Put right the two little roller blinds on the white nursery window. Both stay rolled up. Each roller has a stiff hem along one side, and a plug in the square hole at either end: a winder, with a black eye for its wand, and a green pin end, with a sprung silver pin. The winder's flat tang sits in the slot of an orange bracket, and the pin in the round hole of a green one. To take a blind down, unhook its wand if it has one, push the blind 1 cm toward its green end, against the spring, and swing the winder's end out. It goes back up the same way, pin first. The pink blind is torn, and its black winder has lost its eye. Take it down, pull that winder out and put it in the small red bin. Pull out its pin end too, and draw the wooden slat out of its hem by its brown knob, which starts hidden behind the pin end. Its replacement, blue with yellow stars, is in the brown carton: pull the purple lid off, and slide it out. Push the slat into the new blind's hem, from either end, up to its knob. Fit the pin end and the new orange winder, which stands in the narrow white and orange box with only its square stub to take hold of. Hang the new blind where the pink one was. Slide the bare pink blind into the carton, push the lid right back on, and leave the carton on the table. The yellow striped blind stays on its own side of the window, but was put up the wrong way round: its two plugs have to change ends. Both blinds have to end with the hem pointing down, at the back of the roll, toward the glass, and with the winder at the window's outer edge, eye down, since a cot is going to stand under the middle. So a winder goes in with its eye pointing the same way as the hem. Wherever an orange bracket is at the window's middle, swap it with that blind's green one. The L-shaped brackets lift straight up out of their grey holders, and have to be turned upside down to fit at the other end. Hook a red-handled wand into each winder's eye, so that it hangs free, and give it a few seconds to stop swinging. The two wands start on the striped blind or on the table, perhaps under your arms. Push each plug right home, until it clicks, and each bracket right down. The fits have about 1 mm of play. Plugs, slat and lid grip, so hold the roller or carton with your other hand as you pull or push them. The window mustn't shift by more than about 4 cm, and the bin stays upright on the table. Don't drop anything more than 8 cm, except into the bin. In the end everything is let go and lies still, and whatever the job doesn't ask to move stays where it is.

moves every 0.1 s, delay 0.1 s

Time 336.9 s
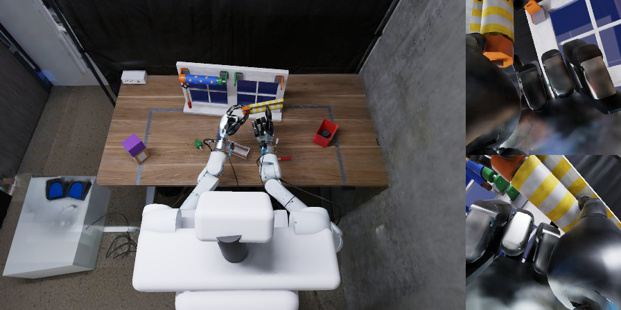C563 R529752439483424562519435426040e581771303 L508754434588463529476517595036e434776307

R497500499 L507501501
R495500499 L504501500
R494500498 L503501499500501500514
R494500498 L503501499
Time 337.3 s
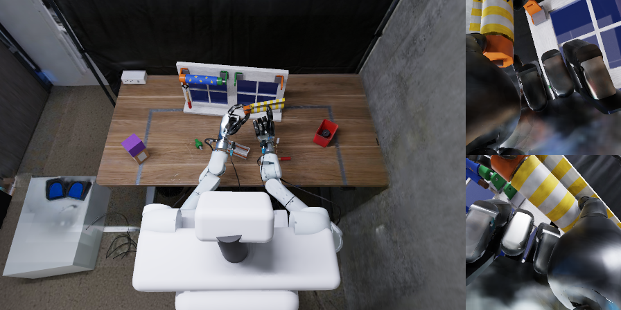C563 R530752440484424562518436426040e581771303 L509754435588462529476517595036e435776308

R493500498 L503501499
L500498499500500500492
R502502501 L499498499500500500491
R502502501 L499498499
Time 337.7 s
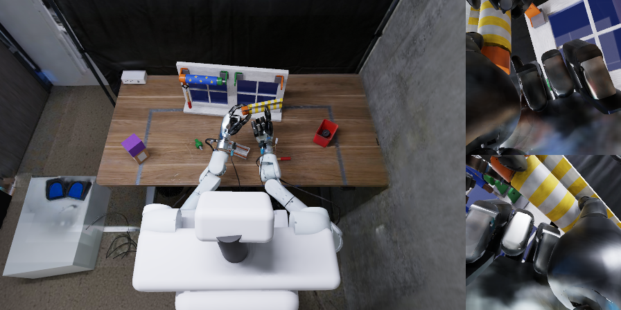C563 R528752439482423562519436426040e581771303 L510755435588463529476518596041e435776308

hold
hold
hold
L500501500500500500518
L500503500500500500518
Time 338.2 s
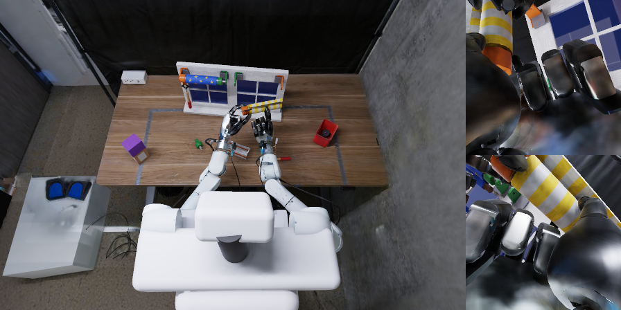C563 R528752439482423562519436426040e581771303 L510754434588463529476518596042e435776308

L501503500500500500508
R500498500 L501502501
hold
hold
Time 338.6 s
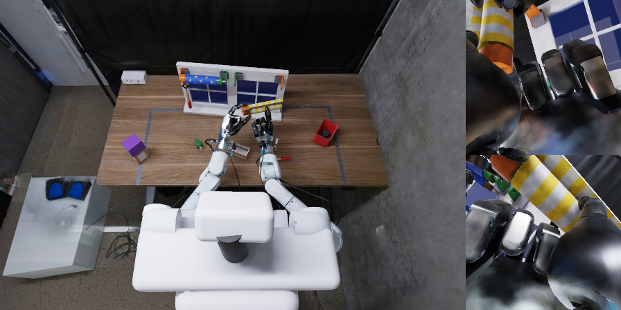C563 R528753439483424562519435426040e581771303 L510755435588463529476518596053e435776308

R500498499
hold
hold
hold
hold
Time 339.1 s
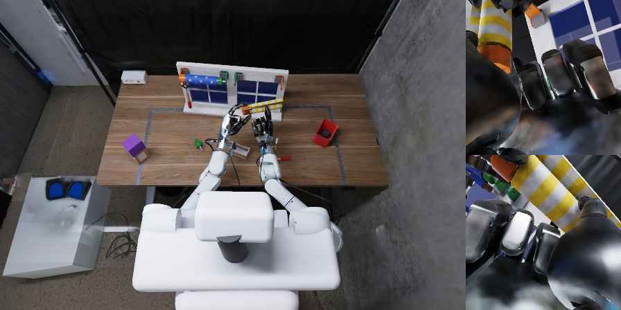C563 R528752439483423562519436426040e581771303 L510755435588463529476518596053e435776308

L490505496
L478510492
R501500500 L468513491
R502500501 L466512491
R511498503 L468500484509503509500
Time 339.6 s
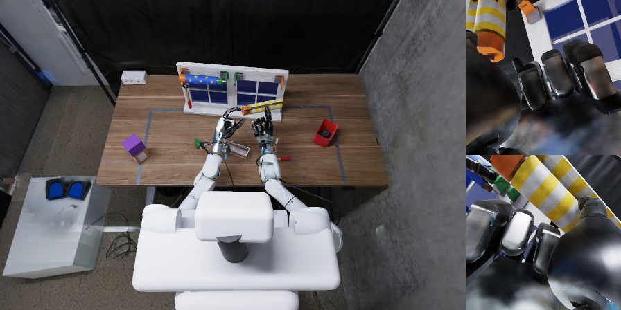C563 R529752439483423562519436426040e582771303 L502759432588463528477518596053e429775305

R518496505 L471489479516506517500
R519495504500500501490 L485483478520508521500
R515495503 L504482477521510523500
R513496502 L513488477520511524500
